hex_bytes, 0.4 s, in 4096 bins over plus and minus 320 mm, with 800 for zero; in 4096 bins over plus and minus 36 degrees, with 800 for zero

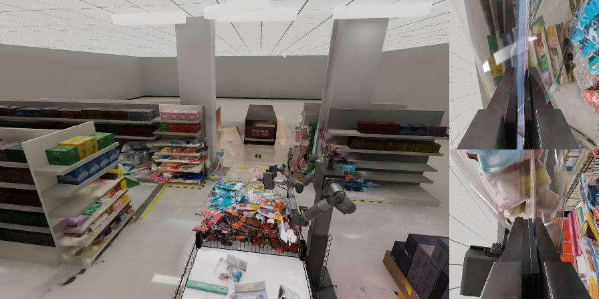R 428 1037 2074, -77 1 -64, 3 100 -1, 0. L 322 1013 1908, -80 20 56, 10 97 -20, 2. Camera 1596, 0 34 94, 100 0 0

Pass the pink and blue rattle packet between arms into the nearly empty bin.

7FB80F8037F37EF7F78008057FE8027FC805822FFF
